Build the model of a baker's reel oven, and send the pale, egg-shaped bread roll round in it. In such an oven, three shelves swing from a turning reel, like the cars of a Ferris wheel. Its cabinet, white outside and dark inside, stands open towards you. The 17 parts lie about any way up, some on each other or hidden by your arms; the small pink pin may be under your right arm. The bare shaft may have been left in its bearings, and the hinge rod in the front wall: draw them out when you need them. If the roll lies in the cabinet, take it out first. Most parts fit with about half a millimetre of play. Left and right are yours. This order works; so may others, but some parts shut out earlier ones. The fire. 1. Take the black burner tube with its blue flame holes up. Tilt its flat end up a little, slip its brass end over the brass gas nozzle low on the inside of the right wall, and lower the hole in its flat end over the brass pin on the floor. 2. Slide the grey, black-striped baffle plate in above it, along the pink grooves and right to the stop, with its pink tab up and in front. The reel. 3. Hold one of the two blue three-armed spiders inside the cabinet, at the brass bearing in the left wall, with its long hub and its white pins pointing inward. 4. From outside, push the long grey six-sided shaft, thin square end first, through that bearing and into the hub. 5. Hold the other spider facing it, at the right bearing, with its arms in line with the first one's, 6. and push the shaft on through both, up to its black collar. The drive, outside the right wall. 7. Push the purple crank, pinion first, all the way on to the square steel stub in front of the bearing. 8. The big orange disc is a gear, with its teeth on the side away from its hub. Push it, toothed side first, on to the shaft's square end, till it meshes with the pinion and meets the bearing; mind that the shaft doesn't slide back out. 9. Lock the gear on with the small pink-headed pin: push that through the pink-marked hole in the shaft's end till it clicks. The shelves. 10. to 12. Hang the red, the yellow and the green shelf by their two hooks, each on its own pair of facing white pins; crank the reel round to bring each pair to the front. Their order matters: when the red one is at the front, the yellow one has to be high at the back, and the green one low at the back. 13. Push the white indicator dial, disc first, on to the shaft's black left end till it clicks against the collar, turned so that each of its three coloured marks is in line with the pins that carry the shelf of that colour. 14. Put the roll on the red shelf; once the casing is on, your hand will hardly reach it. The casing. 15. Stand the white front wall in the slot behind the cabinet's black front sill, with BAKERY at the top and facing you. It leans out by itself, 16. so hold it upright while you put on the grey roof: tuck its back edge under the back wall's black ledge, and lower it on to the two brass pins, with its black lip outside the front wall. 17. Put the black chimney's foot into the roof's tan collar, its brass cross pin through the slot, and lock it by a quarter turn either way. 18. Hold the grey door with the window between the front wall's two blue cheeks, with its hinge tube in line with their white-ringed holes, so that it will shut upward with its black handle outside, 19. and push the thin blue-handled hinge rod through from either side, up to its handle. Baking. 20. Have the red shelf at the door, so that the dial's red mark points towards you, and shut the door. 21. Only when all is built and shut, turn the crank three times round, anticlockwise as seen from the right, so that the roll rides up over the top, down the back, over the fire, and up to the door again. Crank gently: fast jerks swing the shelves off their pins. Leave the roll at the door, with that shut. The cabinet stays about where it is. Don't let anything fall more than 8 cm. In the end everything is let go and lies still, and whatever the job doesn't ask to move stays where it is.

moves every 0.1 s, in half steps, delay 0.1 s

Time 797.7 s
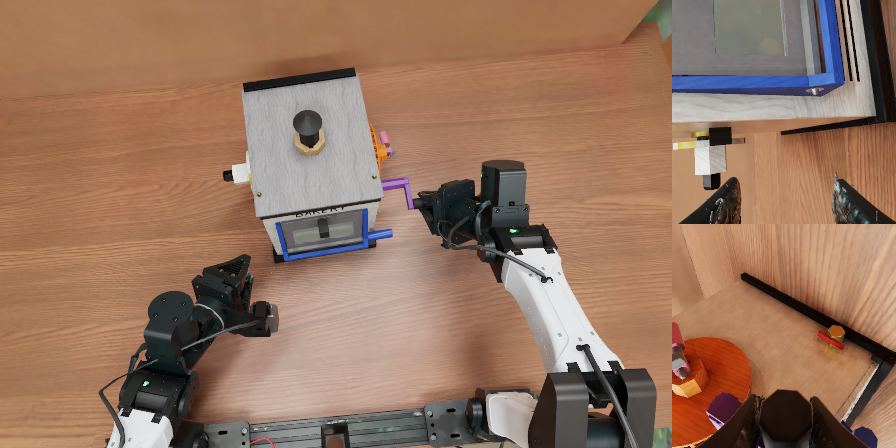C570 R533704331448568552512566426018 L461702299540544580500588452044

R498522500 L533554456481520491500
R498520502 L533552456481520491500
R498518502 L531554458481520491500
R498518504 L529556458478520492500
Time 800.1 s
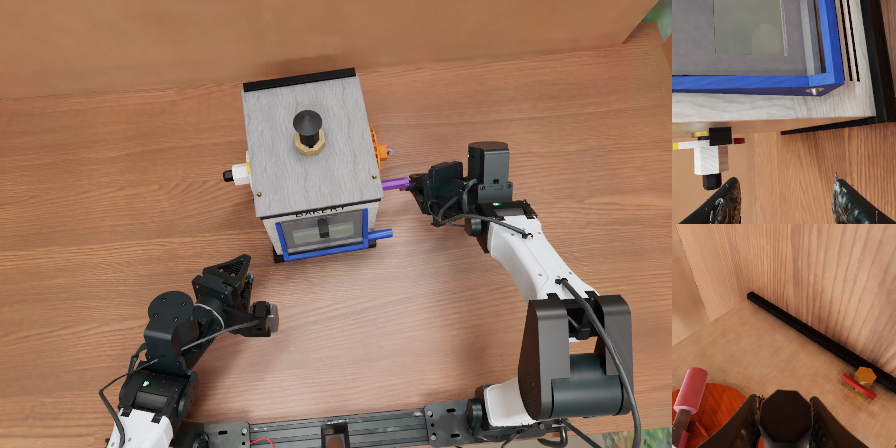C570 R531711343447567551512566426018 L461702299540544580500588452045

R495502518 L531554458481520491500
R495500516 L531554458481520491500
R495498516 L531554458481520491500
R495494518 L533552456481520491500
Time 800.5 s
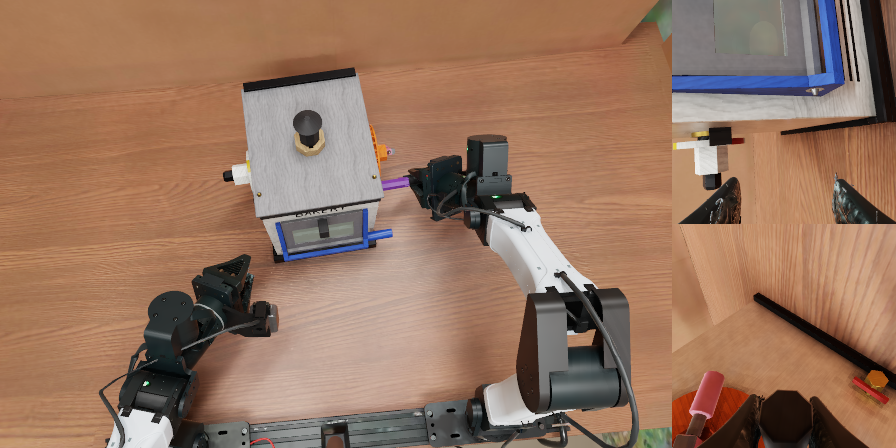C570 R531711345447567551512566426018 L461702299540544580500588452045

R495492518 L533552456481520491500
R495490520 L531554458481520491500
R494488522 L531556458478520492500
R494486524 L531556458478520492500
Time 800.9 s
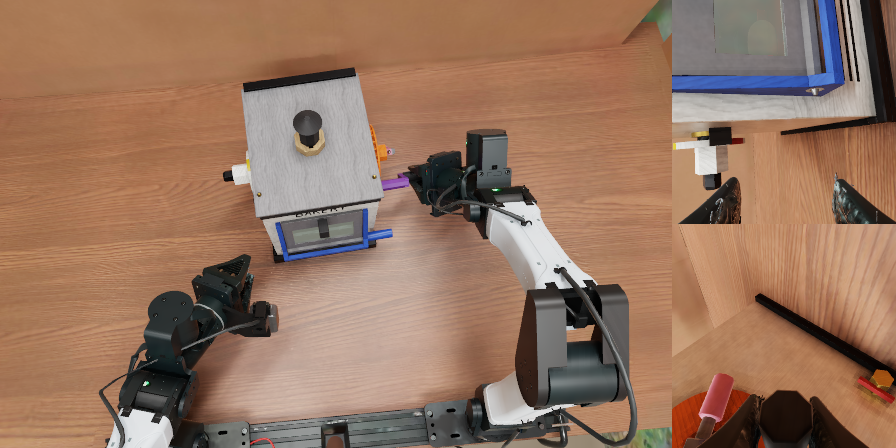C570 R530710346447568550513565425018 L461702299540544580500588452045

R494484524 L531554458481520491500
R494484524 L531552458481520491500
R494480524 L531552458481520491500
R494476522 L533554456481520491500
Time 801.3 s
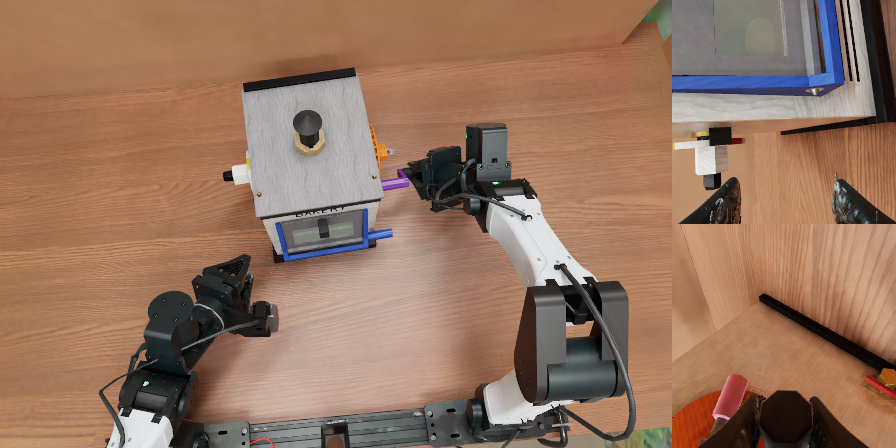C570 R530708348447569549513564424018 L461702299540544580500588452045

R494472522 L533554456481520491500
R494468522 L531554458481520491500
R494462524 L529556458478520492500
R494460524506500500500 L531556458478520492500
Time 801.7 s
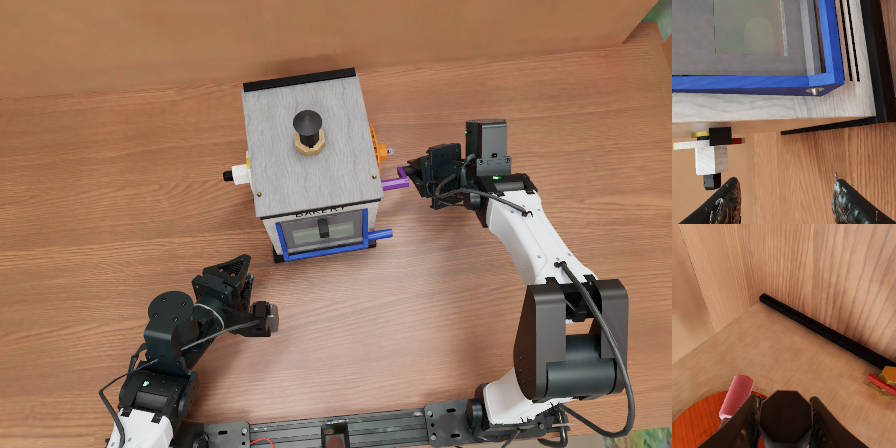C570 R530708348447570548513562423018 L461702299540544580500588452045

R496456524506500500500 L533554458481520491500
R496454522508500501500 L531554458481520491500
R496452522508500501500 L531554458481520491500
R497452518508500503500 L531554456481520491500
